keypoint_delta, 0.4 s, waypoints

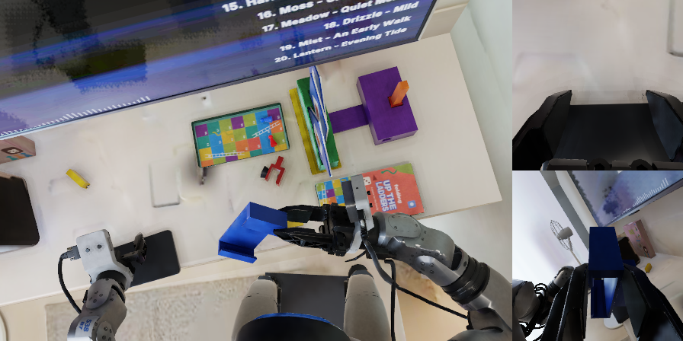R -38 624 44, -95 -28 9, -7 51 86, 25. L -345 827 25, -17 75 64, 96 -1 27, 66. Camera 850, -11 98 18, 99 12 0

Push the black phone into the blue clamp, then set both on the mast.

R500500500498513522502487478 L501500494496501498505501500
